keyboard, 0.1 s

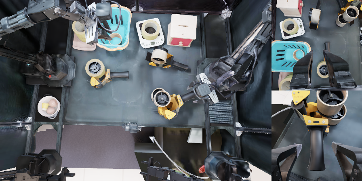R 293 810 126, -54 81 -22, -39 0 92, 64. L -106 618 350, 61 80 0, 1 -1 -100, 25. Camera 959, 0 98 18, 100 0 0

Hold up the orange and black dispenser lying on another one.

R> a6 f9 s3 L> x1
